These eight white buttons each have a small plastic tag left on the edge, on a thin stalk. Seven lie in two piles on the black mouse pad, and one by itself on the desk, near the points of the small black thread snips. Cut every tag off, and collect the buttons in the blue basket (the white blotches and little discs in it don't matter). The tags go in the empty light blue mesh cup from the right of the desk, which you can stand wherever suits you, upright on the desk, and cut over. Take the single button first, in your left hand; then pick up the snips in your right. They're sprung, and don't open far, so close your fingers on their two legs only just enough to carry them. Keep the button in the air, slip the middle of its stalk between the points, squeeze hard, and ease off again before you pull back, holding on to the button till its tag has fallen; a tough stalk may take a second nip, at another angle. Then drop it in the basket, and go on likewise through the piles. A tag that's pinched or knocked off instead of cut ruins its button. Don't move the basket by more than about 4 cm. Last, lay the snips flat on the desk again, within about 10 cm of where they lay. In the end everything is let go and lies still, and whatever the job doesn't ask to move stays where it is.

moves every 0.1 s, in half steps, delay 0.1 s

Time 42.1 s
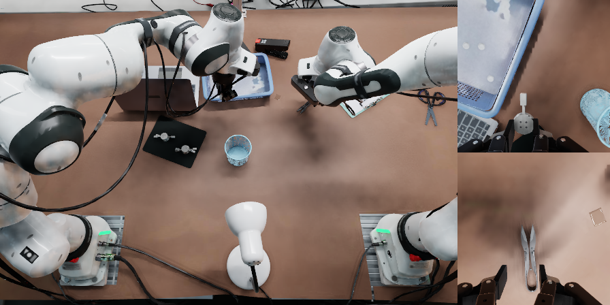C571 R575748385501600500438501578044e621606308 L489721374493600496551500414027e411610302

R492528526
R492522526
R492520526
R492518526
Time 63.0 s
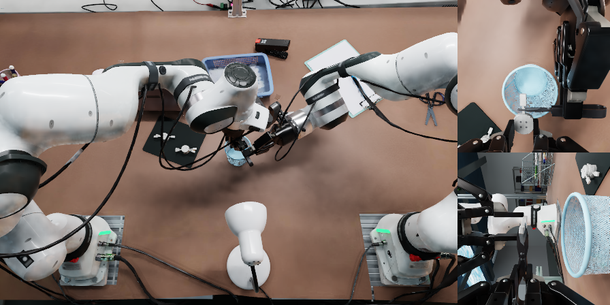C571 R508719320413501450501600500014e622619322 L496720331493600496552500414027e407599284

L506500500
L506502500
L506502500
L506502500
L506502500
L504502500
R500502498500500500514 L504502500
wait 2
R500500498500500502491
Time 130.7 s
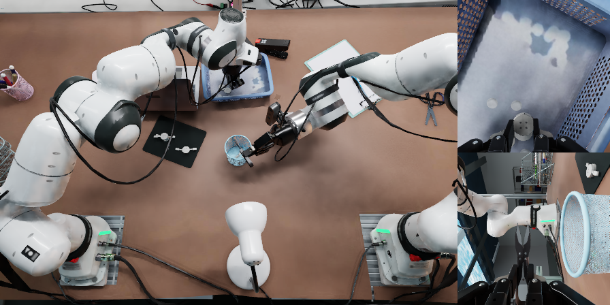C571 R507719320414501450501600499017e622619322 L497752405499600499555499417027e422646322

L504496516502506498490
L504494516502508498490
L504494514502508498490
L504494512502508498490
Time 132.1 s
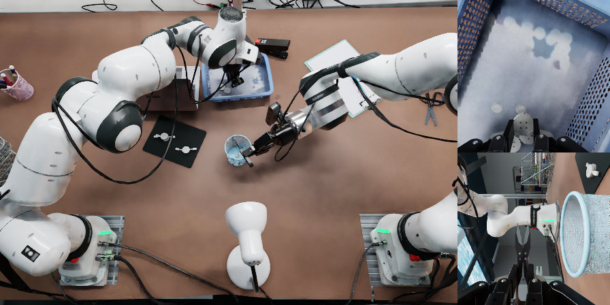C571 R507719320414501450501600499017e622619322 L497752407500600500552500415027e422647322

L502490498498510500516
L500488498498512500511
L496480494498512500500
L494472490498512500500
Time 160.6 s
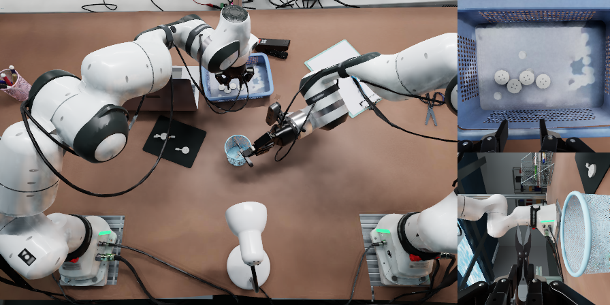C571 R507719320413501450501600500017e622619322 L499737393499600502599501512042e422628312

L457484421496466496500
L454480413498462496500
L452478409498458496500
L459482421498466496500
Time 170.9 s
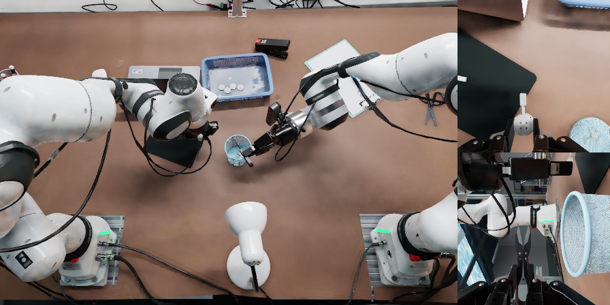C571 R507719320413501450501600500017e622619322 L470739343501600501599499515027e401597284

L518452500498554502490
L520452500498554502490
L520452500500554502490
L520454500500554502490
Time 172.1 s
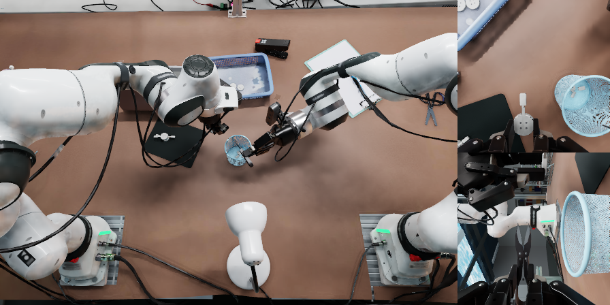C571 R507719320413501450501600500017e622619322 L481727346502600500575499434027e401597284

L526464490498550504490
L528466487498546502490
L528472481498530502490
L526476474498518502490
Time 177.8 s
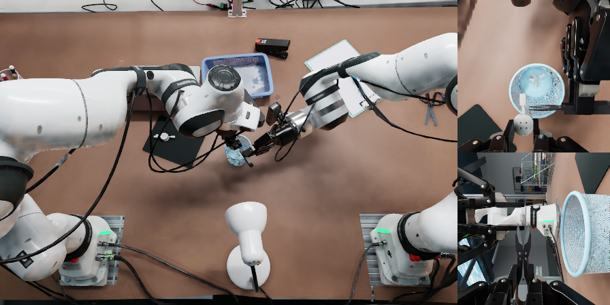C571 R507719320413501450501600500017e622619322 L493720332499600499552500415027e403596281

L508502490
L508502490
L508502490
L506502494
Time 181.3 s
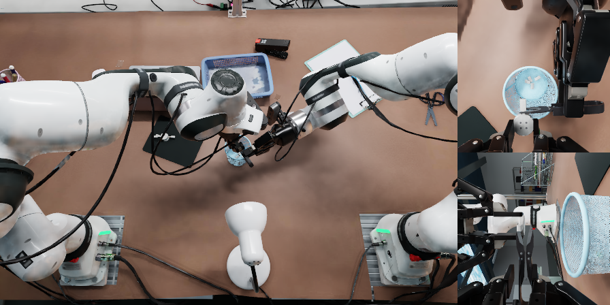C571 R508720320413501450501600500027e622619322 L495719331500600500552500415027e403596281

R496496496500498500489 L502508498
R496494496502498500491 L500508498
R496494498 L500506498
R496494498
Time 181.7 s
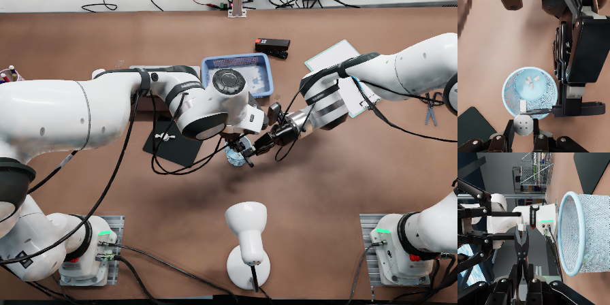C571 R508720320414501450501600500017e622619322 L496720331500600499552500415027e404597281

R498494498
R500496498
R500496498
hold
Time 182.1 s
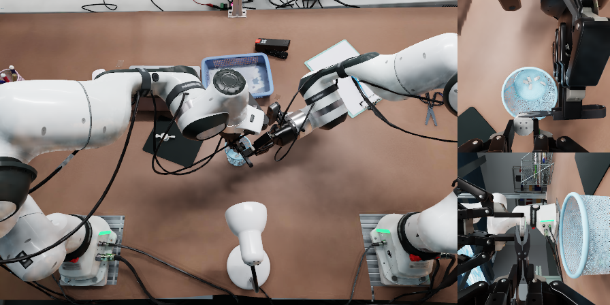C571 R507720320414501449501600500017e622619322 L496720331500600499552499415027e404597282

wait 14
L492500504
L484500510
L471500527
L459500545
L453502569500498498490
L452506585500498498490
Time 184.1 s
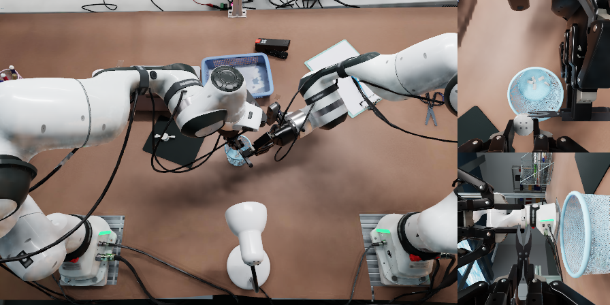C571 R507719320414501449502600500017e622619322 L494720334499600499554500416027e404597282

L461508579
L478514584500496498490
L496522586500494498490
L508526584498494498490
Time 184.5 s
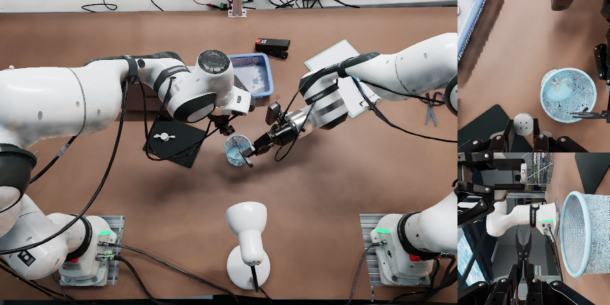C571 R507719320414502449502600500017e622619322 L487720345500600500557500418027e402597285

L514536594498492498490
L514540600498492500490
L512540596498492500490
L512538598498490500490
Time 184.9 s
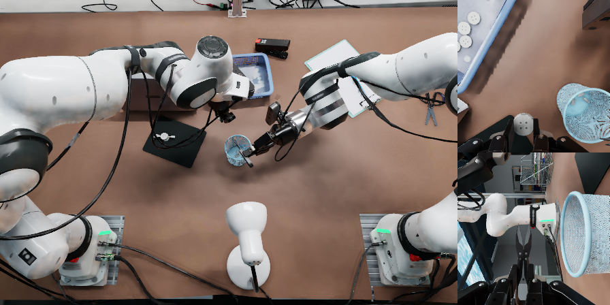C571 R507719320414501449502600500017e622619322 L488723357501600501562500422027e405601291

L512536600498490502490
L510532594498490502490
L508534596496488502490
L508534598496486502490
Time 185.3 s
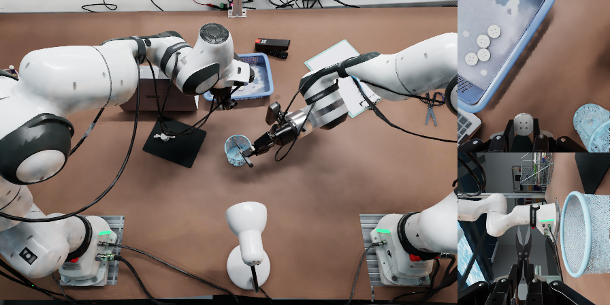C571 R507719320414501449501600500017e622619322 L489726370501600501567500425027e409607298

L506534590496486502490
L508534594496486502490
L508536596496486502490
L508534590496486502490
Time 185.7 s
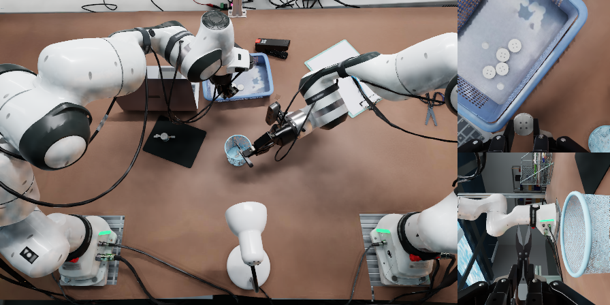C571 R507719320414501449501600500017e622619322 L489730383501600501572500430027e412613305

L508538594496486502490
L510540596496486502490
L510540590496486502490
L510552586496484500490
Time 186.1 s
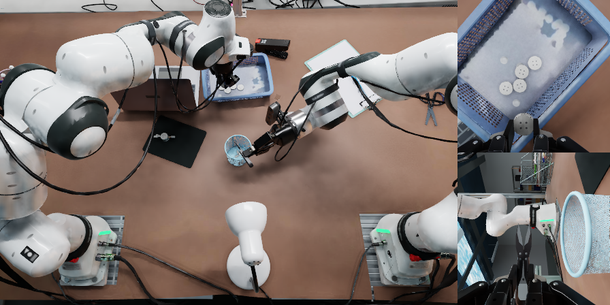C571 R507719320414501449502600500017e622619322 L490733396500600501576501435027e416622312

L511560578496482500490
L509554558496486500490
L507556544496486500490
L507552534496488498490
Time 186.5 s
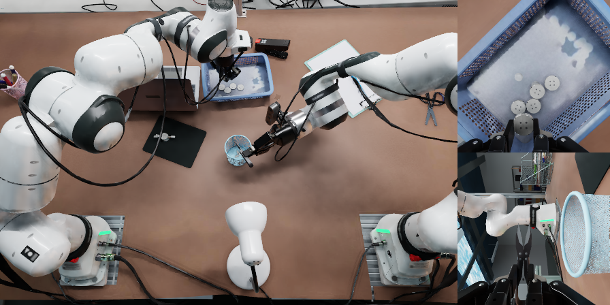C571 R507719320414501449502600500017e622619322 L490739405500600502581501441027e418632317

L506550526496488498490
L504540520496490498490
L504536516496490498490
L504532514496492498490
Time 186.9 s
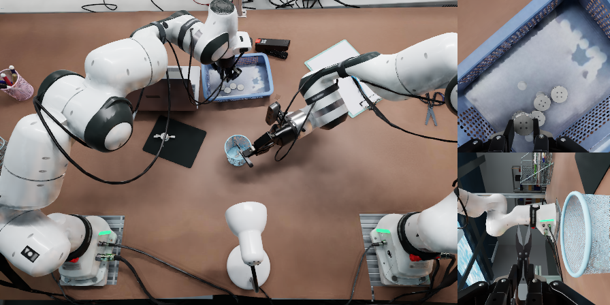C571 R507719320414501449502600500017e622619322 L491745408499600502584501446027e420638320

L502530512496492498490
L502532512496492498490
L502532510496492498490
L504532510496492498490
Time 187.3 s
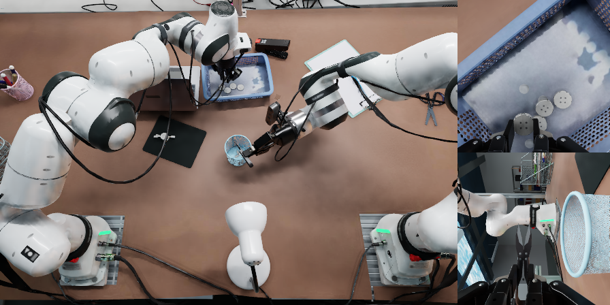C571 R507719320414501449502600500017e622619322 L491748409499600502586502449027e421641321

L504530508496494498490
L504524508496496496490
L504518506
L504514506
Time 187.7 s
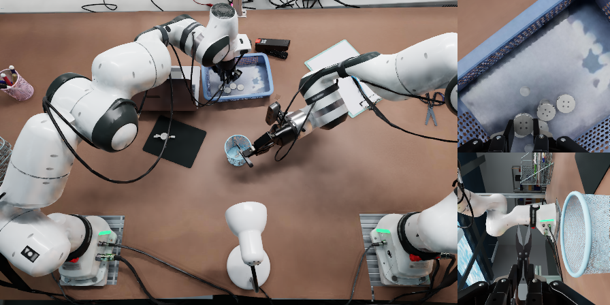C571 R507719320414501449502600500017e622619322 L491750410499600501587502450027e421643321

L504512506
L504512506
L502512506
L502510504
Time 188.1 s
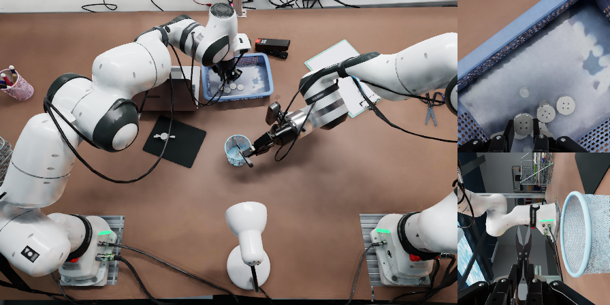C571 R507719320414501449502600500017e622619322 L491751410500600500588500452027e421644322

L502506502
hold
hold
L498496498
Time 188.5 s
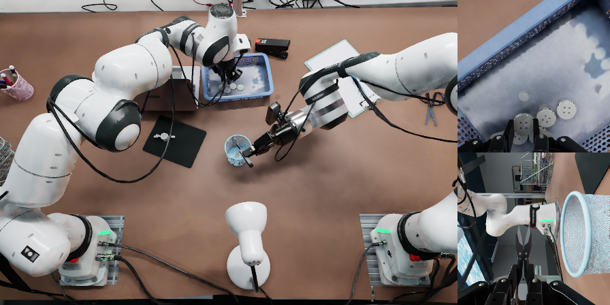C571 R507719320414501449502600500017e622619322 L492752411501600500588499452027e421645322

L496496498
L496498496
L496498496
L498498498
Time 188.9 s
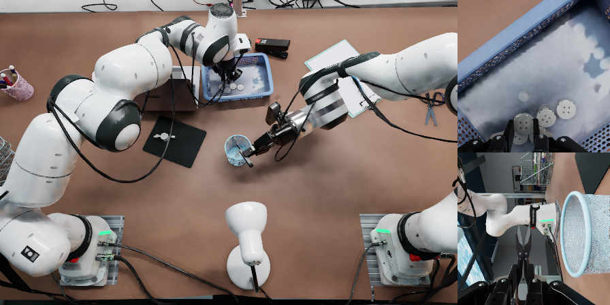C571 R507719320414501449502600500017e622619322 L491752411501600500587499451027e421645322

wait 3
L498494498500484502516
L498490498500470502516
L498488500500456502516
L500486498500450502511
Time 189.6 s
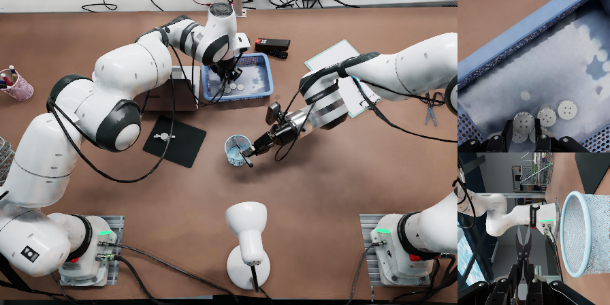C571 R507719320414501449502600500017e622619322 L491752411501600499591499458037e421645322

L498474494502446502500
L496464490502446502500
L488434476502446502500
L479408462500446502500
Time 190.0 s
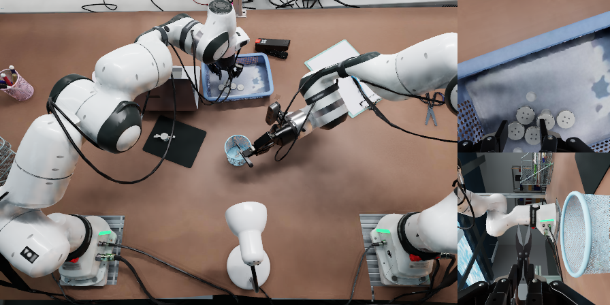C571 R507719320414501449502600500017e622619322 L492749411502600500598498481042e422644321

L471398431500444504500
L468398403498444504500
L468408379498444504500
L466420367498446504500
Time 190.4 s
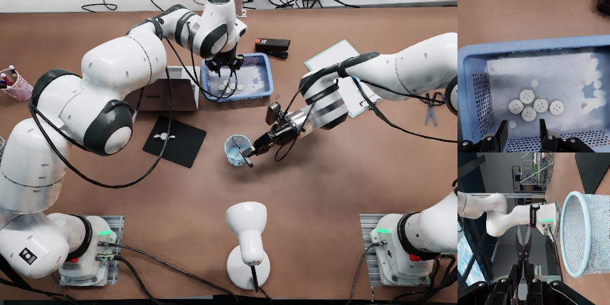C571 R507719320414501449502600500017e622619322 L492735405502600500600498507042e421632315

L467428363500446504500
L468432367502444502500
L468432369504444500500
L470432373504444500500
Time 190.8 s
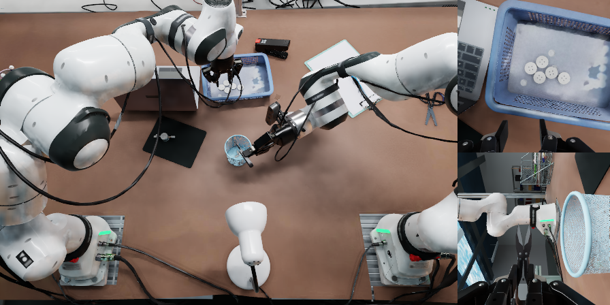C571 R507719320414501449502600500017e622619322 L490723388500600498594501533042e417616304

L468438381504448498500
L466446389504452498500
L466458407504460498500
L454472413506462500500
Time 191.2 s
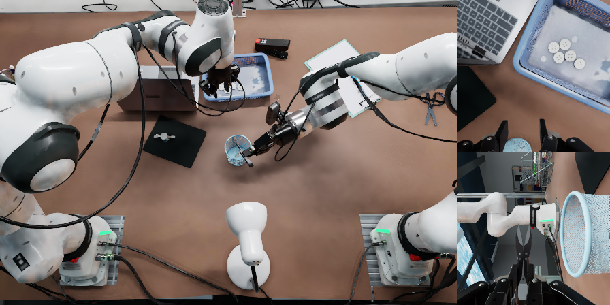C571 R507719320414501449502600500017e622619322 L488713372500600498583502555042e411605293

L442482417506460500500
L439490425506464500500
L425506435508464500500
L413518444508462500500
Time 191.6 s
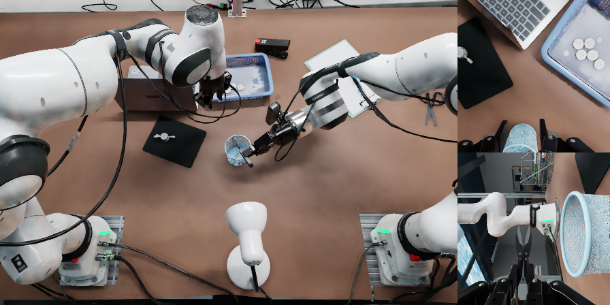C571 R507719320414501449502600500017e622619322 L483710361500600496572502569042e404598285

L415526454508466502500
L411536466508466502500
L410542474510464502500
L416542480510466502500
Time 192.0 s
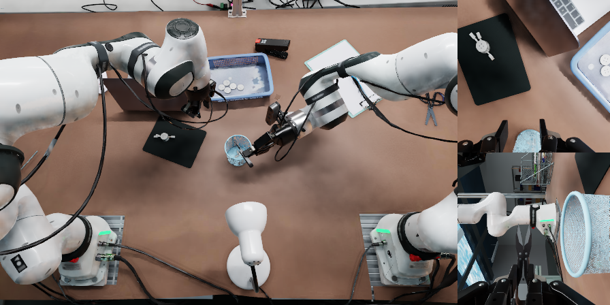C571 R507719320414501449502600500017e622619322 L473714356500600496559503581042e398595281

L414546482508466502500
L412548484508464500500
L418542488508466500500
L416544486508464500500
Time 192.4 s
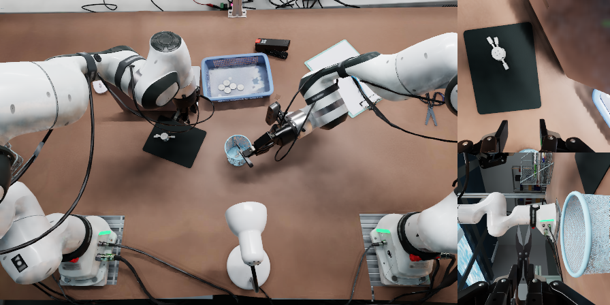C571 R507719320414501449502600500017e622619322 L462722355500600497543503590042e395593280

L414544484508464500500
L420540485508466500500
L418542484508466500500
L418542482508464500500
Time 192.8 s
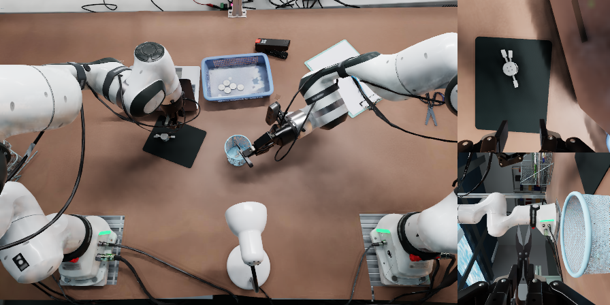C571 R507719320414501449501600500017e622619322 L450730355500600497527503596042e393593281

L424538483508468500500
L428544483506466500500
L436546483506466500500
L448542485506468500500
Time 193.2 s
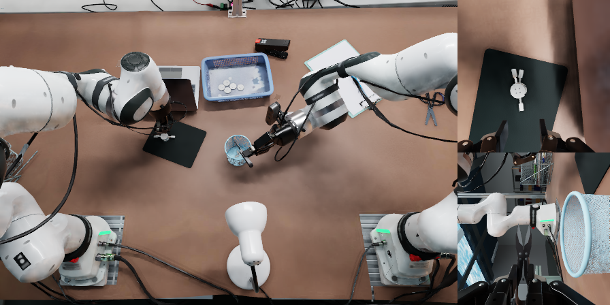C571 R507719320414501449502600500017e622619322 L440737355500600498510502599042e391593282

L464544485506478500500
L476546488506488500500
L486546492504492500500
L492540494504494500500
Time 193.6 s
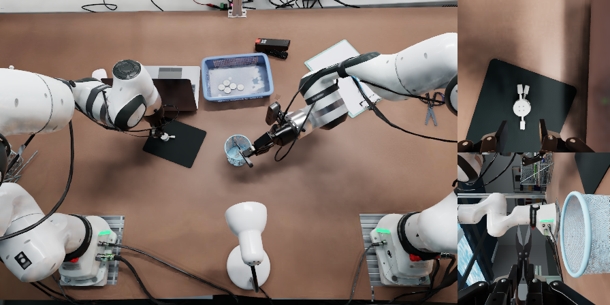C571 R507719320414501449502600500017e622619322 L434742354500600499500501600042e391593283

L494536494
L496534496
L498532494
L500532494
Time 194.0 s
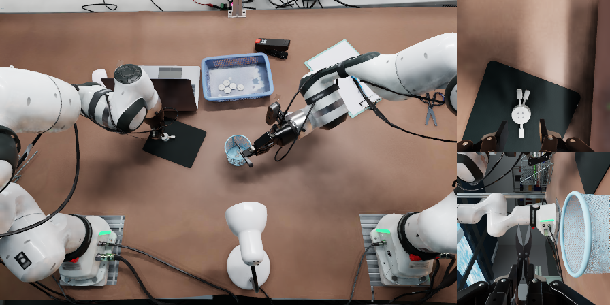C571 R507719320414501449502600500017e622619322 L433746354499600499498501600042e394595285

L500532494
L500532492
L502526492
L502520494
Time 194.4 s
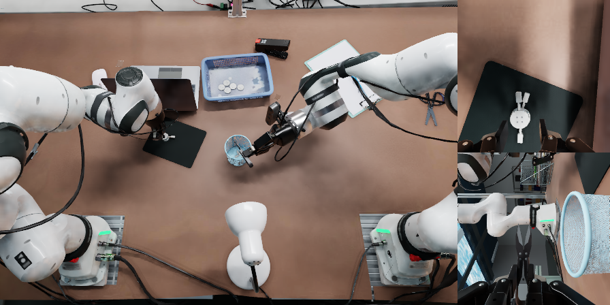C571 R507719320414501449502600500017e622619322 L433749354499600499497501600042e395596286

L502514494
L502510494
L502510496
L502510496
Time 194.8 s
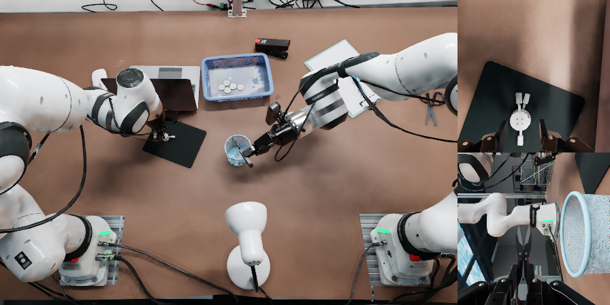C571 R507719320414501449502600500017e622619322 L433750354499600499497501600042e396596287

L500510494
L498508492
L498504494
hold
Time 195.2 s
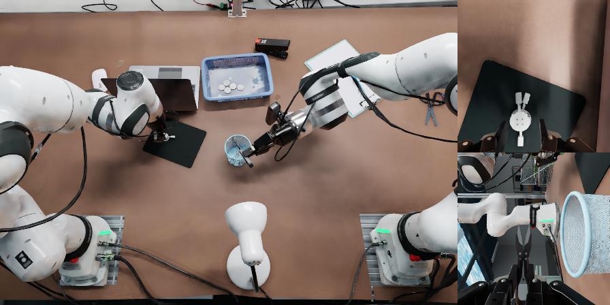C571 R507719320414501449502600500017e622619322 L433751353500600500498500600042e396596287

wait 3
L502502496500498500500
L502508494500496500500
L504512490500492500500
L504518492500494500500
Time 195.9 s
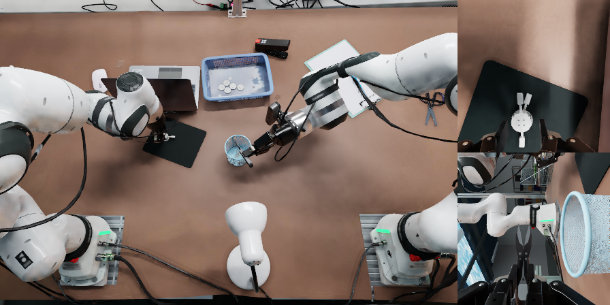C571 R507719320414501449501600500017e622619322 L433751353500600500498500600042e397596288

L502522494
L502520498
L502514500
L502508500
